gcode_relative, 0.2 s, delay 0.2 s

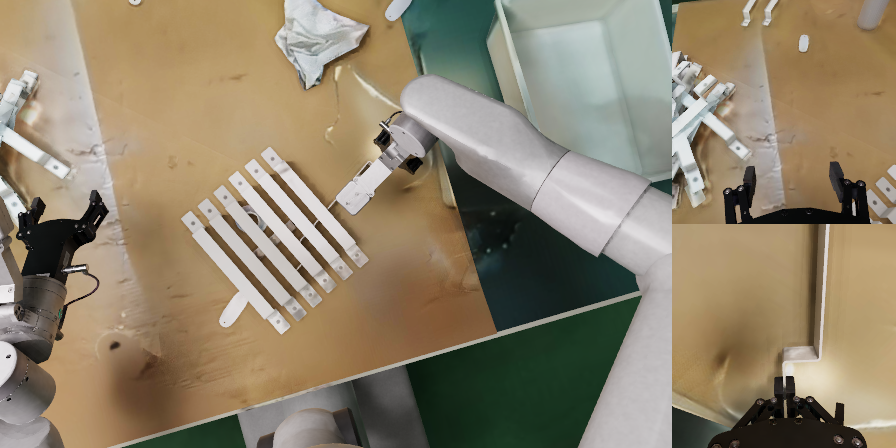R 429 -260 28, 0 2 -100, 83 56 1, 2. L 458 231 203, 80 -11 -60, -13 -99 0, 71. Camera 300 -80 874, 5 -6 -100, -27 -96 4

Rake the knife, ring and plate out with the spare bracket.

T1 G91 G1 X11.3 Y-24.7 Z0.8 A-0.1 B-0.1 C-0.2 S0.0
